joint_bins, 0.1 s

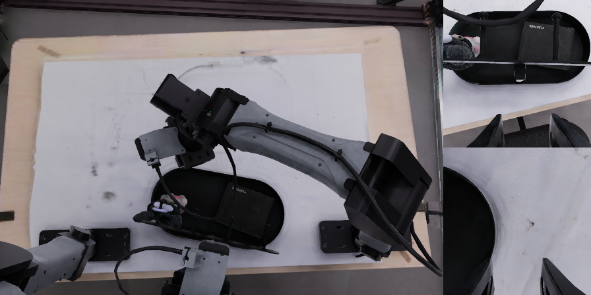R joints 57 113 87 -45 -21 -50, 188 96 89, -14 44 -89, 93 35 3, 37. L joints -113 94 91 -92 -28 -103, -32 36 211, 47 -12 -87, -21 -98 2, 36. Camera 60 6 799, 19 -1 -98, -3 -100 0

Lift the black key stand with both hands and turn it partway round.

128 129 128 129 128 127 95 128 129 129 128 128 128 93
